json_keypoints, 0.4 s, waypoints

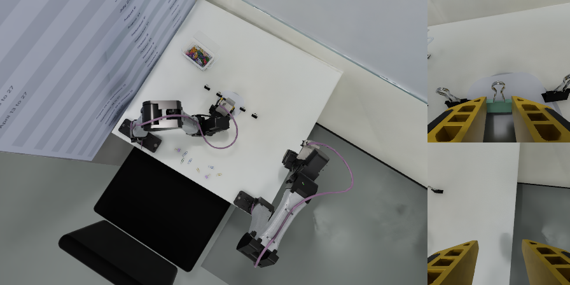R 255 -312 188, 48 7 -87, 14 -99 0, 50. L 339 46 28, 92 -1 -39, -5 -100 -9, 27. Camera 16 -75 1213, 11 7 -99, 53 -85 0
{"right": {"points": [196.9, -319.7, 292.5, 250.1, -277.2, 187.8, 259.7, -346.2, 187.8]}, "left": {"points": [229.1, 47.3, 75.2, 338.3, 22.5, 25.9, 340.5, 69.7, 30.0]}}

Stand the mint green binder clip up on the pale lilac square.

{"right": {"points": [196.8, -319.7, 292.6, 250.0, -277.0, 188.0, 259.6, -346.3, 187.9]}, "left": {"points": [235.8, 36.3, 60.2, 349.1, 14.6, 20.7, 349.3, 57.4, 21.1]}}
